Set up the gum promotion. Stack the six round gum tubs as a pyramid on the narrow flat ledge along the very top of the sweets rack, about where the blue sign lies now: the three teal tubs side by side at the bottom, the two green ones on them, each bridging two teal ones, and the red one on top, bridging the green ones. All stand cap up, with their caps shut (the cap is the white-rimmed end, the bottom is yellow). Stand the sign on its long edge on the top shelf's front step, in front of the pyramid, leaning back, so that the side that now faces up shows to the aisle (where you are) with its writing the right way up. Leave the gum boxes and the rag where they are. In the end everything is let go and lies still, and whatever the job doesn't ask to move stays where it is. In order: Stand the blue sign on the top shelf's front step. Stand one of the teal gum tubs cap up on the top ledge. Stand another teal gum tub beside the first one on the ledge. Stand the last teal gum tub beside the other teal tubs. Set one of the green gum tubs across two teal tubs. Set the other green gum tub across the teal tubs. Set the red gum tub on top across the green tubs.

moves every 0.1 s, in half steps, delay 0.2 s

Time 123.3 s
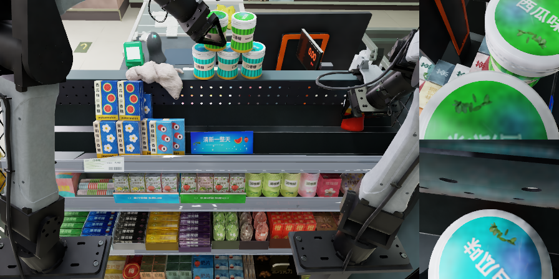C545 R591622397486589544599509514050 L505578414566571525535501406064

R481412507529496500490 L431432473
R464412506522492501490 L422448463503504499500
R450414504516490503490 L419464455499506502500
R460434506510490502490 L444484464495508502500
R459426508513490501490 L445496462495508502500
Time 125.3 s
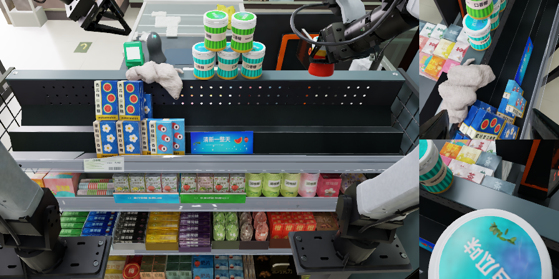C545 R558579396467573559591508541050 L459560390564571530537505407064

R463424505518494499490 L505504489494506495500
R454424504518494499490 L505504494495506496500
R439414503520490500490 L503504497495502496500
R460428506517494501490 L502504501
R464432508517496501490 L498506504
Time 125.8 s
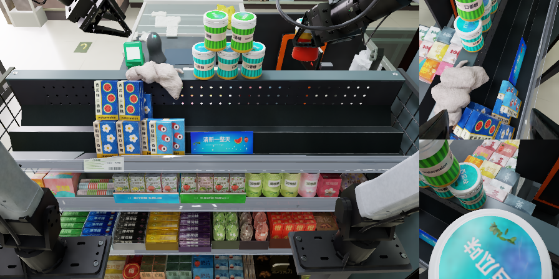C545 R546569395460570559586507550050 L460560388567570526534503406064

R458434510515494500490 L498506504
R446430508517490501490 L497504503
R460436511517494501490
R469444510517498501490
R474448510515500500490
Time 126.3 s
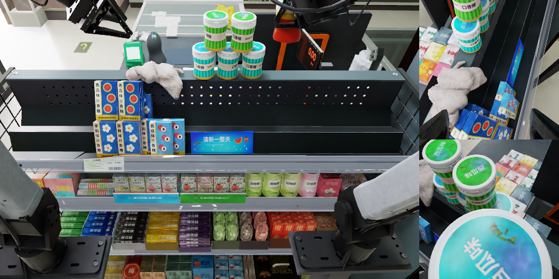C545 R535559395453565559581505558050 L460560388567569525534501406064

R471448511515498500490
R476450513515500500490
R483454514514502502490
R486458511513502501490
R488458512513502501490
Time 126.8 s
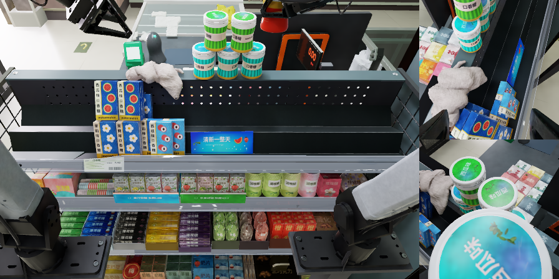C545 R528554394450563559578504562050 L460560388567569525534501406064

R488458512514502502490
R488458512514502502490
R488460512514502502490
R493460515514502502490
R498464514515502500490
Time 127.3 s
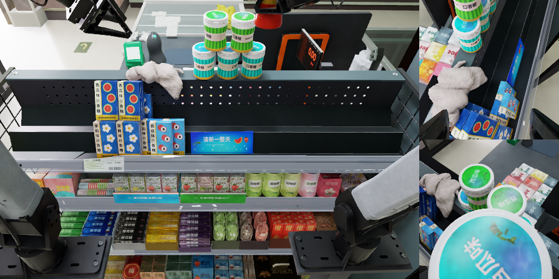C545 R525552394448563559577504564050 L460560388567569525534501406064

R501466513513504499490
R502466514513504501490
R501466513513504501490
R501468512513504501490
R501472512513504501490
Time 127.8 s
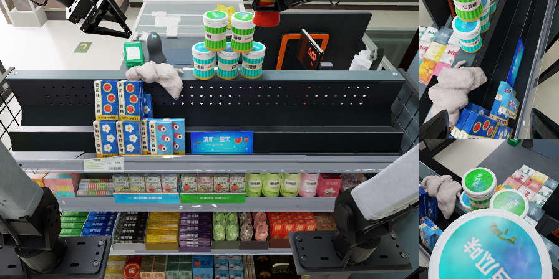C545 R524551394448562559577503564050 L460560388567569525534501406064

R500480509510502502490
R499484506508500501490
R500488504
R500492500
R500494500
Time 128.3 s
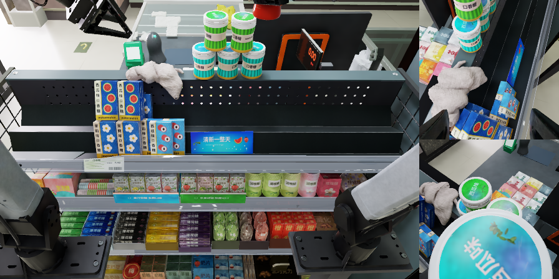C545 R524548396449559562578501563050 L460560388567569525534501406064

hold
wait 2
R486502516
R469506534
R455512552
R447520564
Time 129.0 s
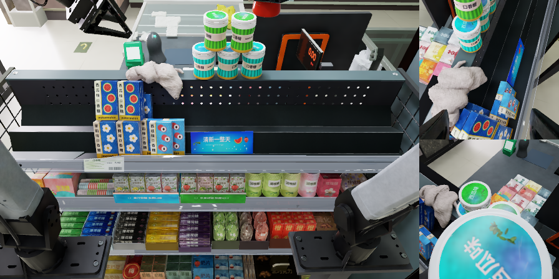C545 R524547397448558563577500563050 L460560388567569525534501406064

R449524565
R453516560497504501490
R467508544
R475508537
R477512531
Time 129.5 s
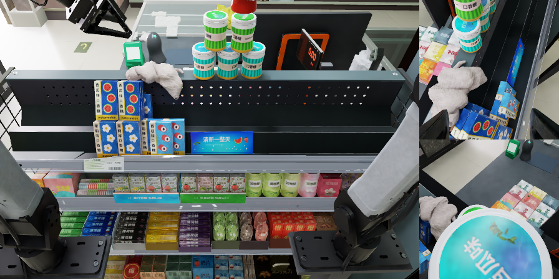C545 R514550407448559562576500564050 L460560388567569525534501406064

R475514531
R476518529
R483522523
R488524517
R492522512
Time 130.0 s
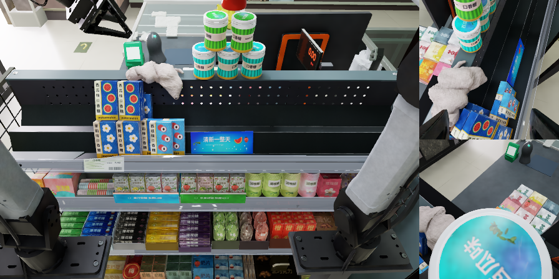C545 R510551412448558563577500564050 L460560388567569525534501406064

R494530508
R495540506494502499490
R497544503492502499490
R497532501494502499490
R497522501
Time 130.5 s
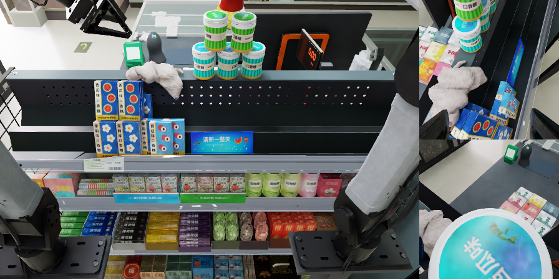C545 R509553414448557564577500563050 L460560388567570525534501406064

R498518499
R498518499
R499520497
R499516497
R499510497
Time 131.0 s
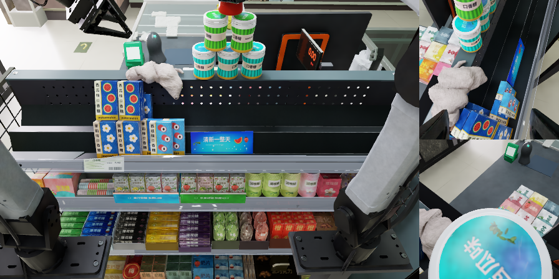C545 R509555414448558563578500563050 L460560388567570525534501406064

hold
hold
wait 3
R501500498
R501500498500498500517
R501500498500498500517
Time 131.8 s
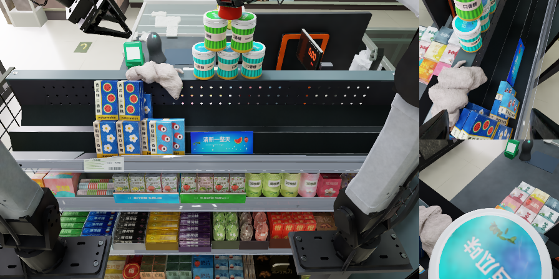C545 R508556414449559563578501563050 L460560388567570525534501406064

R501500498500498500512
R501504498
R501506498
R501506498
R514490484
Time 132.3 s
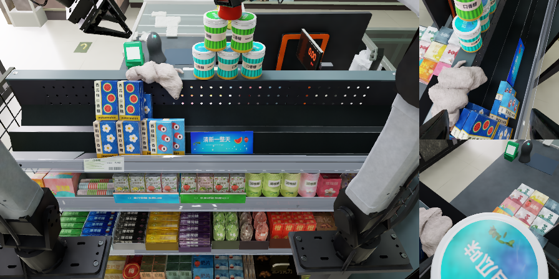C545 R508556414448558563578501563065 L460560388567570525534501406064

R527472468
R538458454
R547446449
R546454451
R539472456
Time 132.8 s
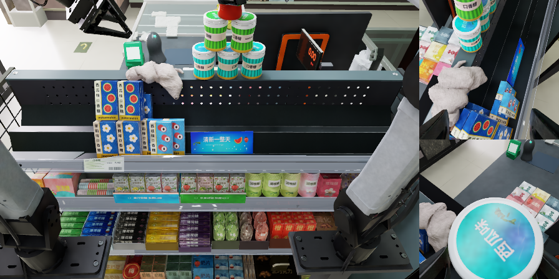C545 R510554411448558562577502564065 L460560388567570525534501406064

R532490464
R526502472494500495500
R522512479494500495500
R519514482493500497500
R519512482493500497500
